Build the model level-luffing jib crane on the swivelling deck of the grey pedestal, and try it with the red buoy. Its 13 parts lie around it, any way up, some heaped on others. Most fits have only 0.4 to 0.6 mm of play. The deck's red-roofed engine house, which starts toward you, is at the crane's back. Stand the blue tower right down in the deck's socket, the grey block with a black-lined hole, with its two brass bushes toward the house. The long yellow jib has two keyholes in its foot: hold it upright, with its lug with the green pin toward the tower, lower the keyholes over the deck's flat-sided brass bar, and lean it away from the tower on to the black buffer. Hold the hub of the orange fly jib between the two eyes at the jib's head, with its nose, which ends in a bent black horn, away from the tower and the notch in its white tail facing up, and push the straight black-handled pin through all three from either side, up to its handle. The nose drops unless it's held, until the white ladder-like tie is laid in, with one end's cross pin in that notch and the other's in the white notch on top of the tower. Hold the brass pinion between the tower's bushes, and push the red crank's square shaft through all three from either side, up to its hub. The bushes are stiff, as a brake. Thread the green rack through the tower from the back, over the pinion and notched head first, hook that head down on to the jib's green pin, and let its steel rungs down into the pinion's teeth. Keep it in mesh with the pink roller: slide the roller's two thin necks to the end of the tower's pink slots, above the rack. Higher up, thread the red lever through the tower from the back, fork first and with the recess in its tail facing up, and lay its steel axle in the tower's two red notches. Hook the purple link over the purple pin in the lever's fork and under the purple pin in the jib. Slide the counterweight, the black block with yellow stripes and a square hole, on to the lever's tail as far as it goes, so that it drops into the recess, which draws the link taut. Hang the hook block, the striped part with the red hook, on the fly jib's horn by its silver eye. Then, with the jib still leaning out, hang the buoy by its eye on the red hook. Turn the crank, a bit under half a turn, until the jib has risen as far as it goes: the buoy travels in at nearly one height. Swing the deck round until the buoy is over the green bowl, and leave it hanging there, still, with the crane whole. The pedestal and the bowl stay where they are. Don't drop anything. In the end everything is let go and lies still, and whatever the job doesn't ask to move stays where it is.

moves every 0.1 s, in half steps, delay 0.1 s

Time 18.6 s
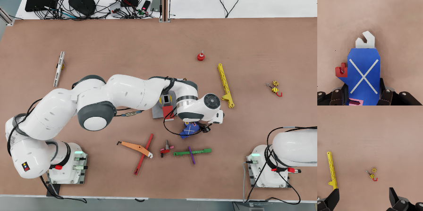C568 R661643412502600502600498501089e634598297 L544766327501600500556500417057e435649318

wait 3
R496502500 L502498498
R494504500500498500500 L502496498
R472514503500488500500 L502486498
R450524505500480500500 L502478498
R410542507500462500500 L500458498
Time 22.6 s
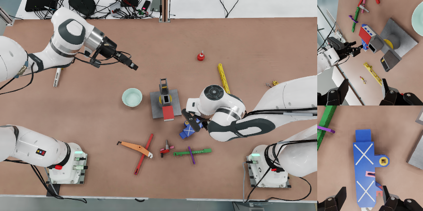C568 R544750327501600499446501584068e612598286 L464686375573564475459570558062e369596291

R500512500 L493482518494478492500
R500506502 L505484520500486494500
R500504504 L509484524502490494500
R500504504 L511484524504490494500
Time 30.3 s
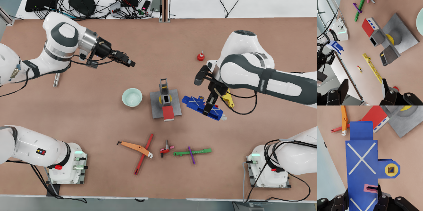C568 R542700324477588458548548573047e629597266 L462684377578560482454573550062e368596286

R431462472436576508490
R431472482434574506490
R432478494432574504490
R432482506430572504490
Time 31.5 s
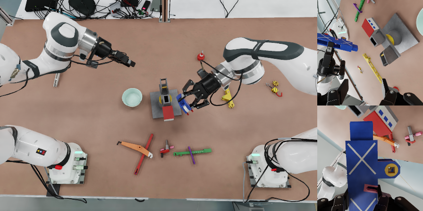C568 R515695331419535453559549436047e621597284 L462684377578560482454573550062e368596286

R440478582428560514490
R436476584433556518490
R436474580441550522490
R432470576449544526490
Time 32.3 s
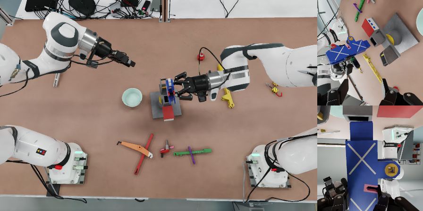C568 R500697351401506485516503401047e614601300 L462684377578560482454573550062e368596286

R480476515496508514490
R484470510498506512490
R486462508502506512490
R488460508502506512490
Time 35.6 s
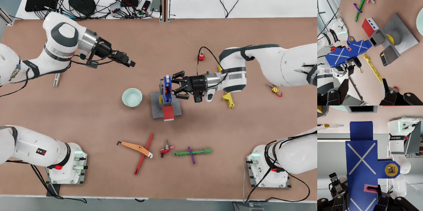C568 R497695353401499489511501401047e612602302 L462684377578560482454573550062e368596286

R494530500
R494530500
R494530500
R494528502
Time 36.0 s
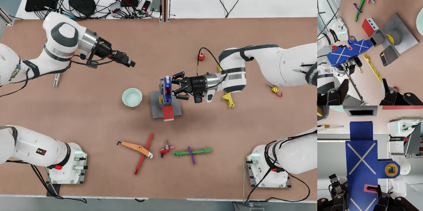C568 R497696353401500489511502401047e612602303 L462684377578560482454573550062e368596286

R494528502
R494528502
R492528502
R492528502
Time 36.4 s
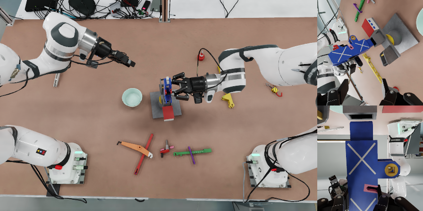C568 R498697353401500489511502401047e612602304 L462684377578560482454573550062e368596286

R492526504
R492526504
R492522504
R492520504
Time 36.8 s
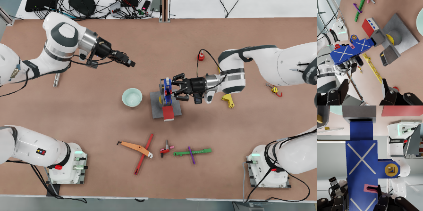C568 R498699352401501489511502401047e611602304 L462684377578560482454573550062e368596286

R492518504
R492518504
R492516506
R492512508
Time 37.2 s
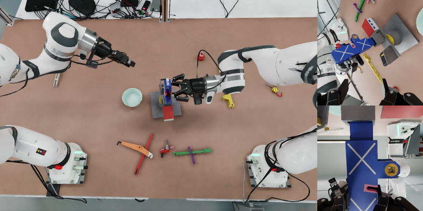C568 R497700352401500489511501401047e611603306 L462683377578560482454573550062e368596286

R494514506
R496512502
R498506500
hold
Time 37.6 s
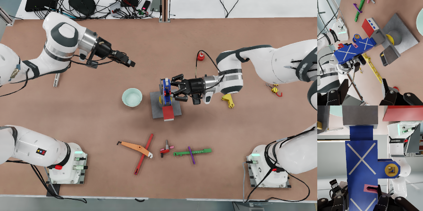C568 R497702353401499489511500401047e609604308 L462683377578560482454573550062e368596286

R500494498
R500492498
R500492498
R500492498
R500494498
R500494498
R502494498
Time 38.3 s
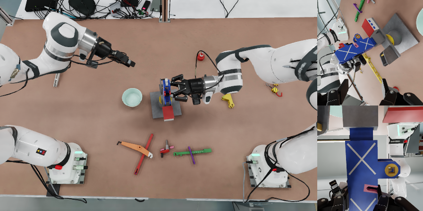C568 R496702353401499488512500401047e609605309 L462683377578560482454573550062e368596286

R502494500
R502494500
R502494500
R502496500
hold
R502502500
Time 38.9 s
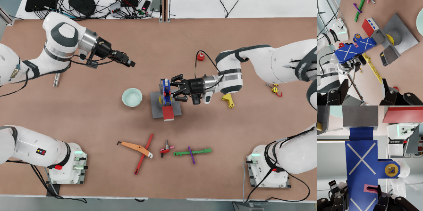C568 R496702353401499488512501401047e609605309 L462683377578560482454573550062e368596286

R502508500
R502516500
R502522500
R502522500
R502526502498500502490
R502532502
R502534502
R502538502
R502540502
R502540502
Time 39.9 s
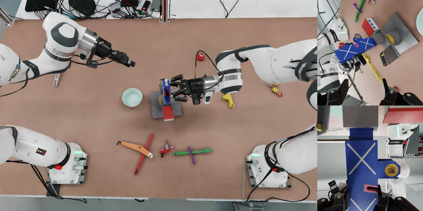C568 R496702353401500488512501401047e609605309 L462683377578560482454573550062e368596286

R502538502
R502536502
R502534502
R502532502
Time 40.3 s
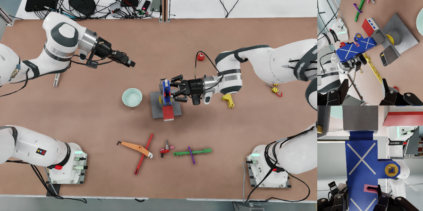C568 R496704353401500488512501401047e609605310 L462683377578560482454573550062e368596286

R502530502
R500522502
R500512500
R500506500
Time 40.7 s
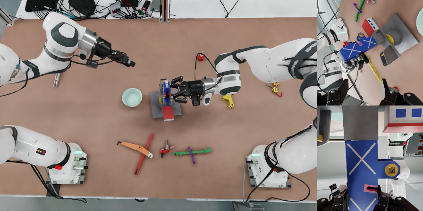C568 R497707353401498488512500401047e608607313 L462683377578560482454573550062e368596286

R500506498
R498506500
R500502500
R500500500500500500490
R500500500500500500514
R502500500500500500509
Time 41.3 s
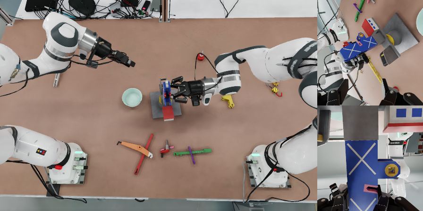C568 R497707353401497488512500401047e607607313 L462684377578560482454573550062e368596286

R502500500500500500509
hold
hold
R500498494
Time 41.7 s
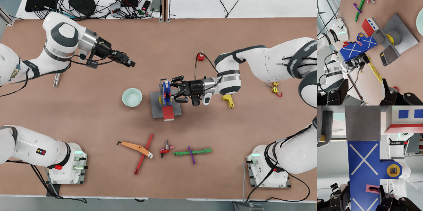C568 R497707354401497488512501401056e607607314 L462684377578560482454573550062e368596286

R500496494
R500496494
R500496496
R500496496
hold
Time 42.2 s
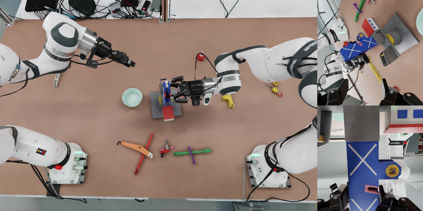C568 R497707353401497488512501401056e607607314 L462684377578560482454573550062e368596286

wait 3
R504498500
R506498500
R514498502
R522498501
R540498503502500500500
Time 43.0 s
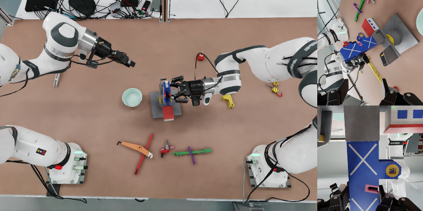C568 R497707354401498488512501401056e608607314 L462684377578560482454573550062e368596286

R558498502504498500500
R576494498516492502500
R588490493528488503500
R596486487548480505500
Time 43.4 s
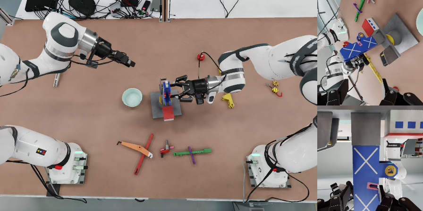C568 R504709355401499484516505401056e610607315 L462684377578560482454573550062e368596286

R599486481564472506500
R603488475576464510500
R605492475580460512500
R599496477582458514500
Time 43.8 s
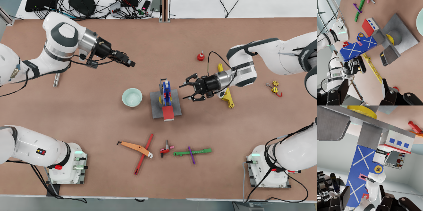C568 R519710352405504469531535412056e615606315 L462684377578560482454573550062e368596286

R593498481584456516500
R584500484583454520495
R578500484583452522495
R572502488581450526493
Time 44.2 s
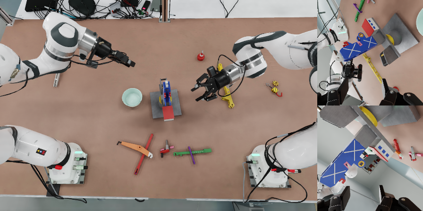C568 R534712349414516451545570444054e618606315 L462684377578560482454573550062e368596286

R570502492579448528500
R566500498577446532500
R562500502575444532500
R560498508571444534500
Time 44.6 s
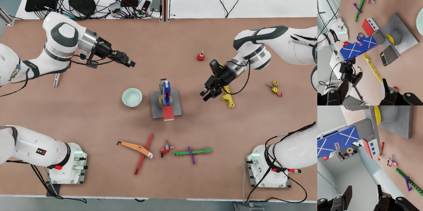C568 R545715347427529438544589491049e619606315 L462684377578560482454573550062e368596286

R556498514571442536500
R555496520567440538500
R553494524567438538500
R551494529563436538494
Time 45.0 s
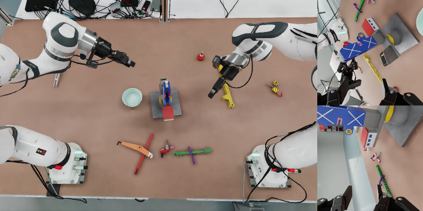C568 R555717349442543431524590535049e620605315 L462684377578560482454573550062e368596286

R551494533561434538494
R551496538559432538493
R551500542559430536500
R554506550557428534500
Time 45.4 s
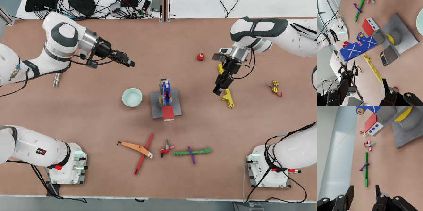C568 R564719355457556429491575565042e620605315 L462684377578560482454573550062e368596286

R556510556557426534500
R556516564555424532500
R556520570553422532500
R556528576549420529500
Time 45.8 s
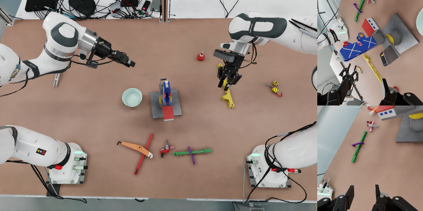C568 R574721364474570434453550572042e620605315 L462684377578560482454573550062e368596286

R556534580547418527500
R553544584545416527500
R547552589543414525500
R539560591539414523500
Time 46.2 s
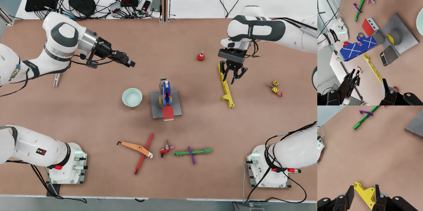C568 R584726376490583446420525554042e620606315 L462684377578560482454573550062e368596286

R531568593537414523500
R519568587533418521500
R510566582531422519500
R502562564524436515500
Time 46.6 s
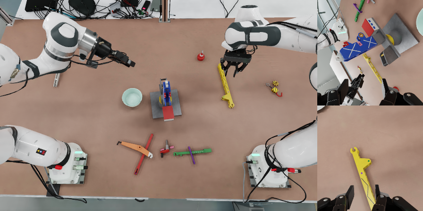C568 R590734390500593462402508518042e620607318 L462684377578560482454573550062e368596286

R497558548520446513500
R495556524514464510500e533516531
R494556508508476508500
R498544498504486506500
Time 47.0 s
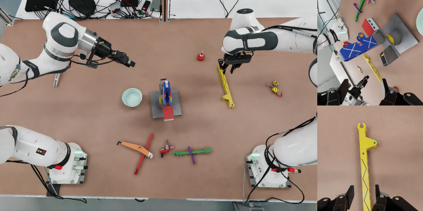C568 R590741398504596474400502493042e621609322 L462684377578560482454573550062e368596286

R498536494500492504500
R494524494500494502500e512508514
R492516494e510506510
R492514496
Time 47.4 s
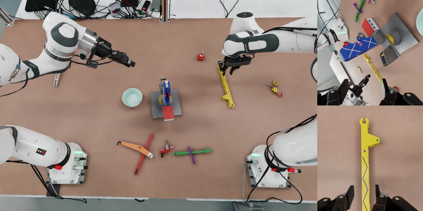C568 R591745398503597475401501489042e624610323 L462684377578560482454573550062e368596286

R496514496
R496514494
R494514494
R494514494
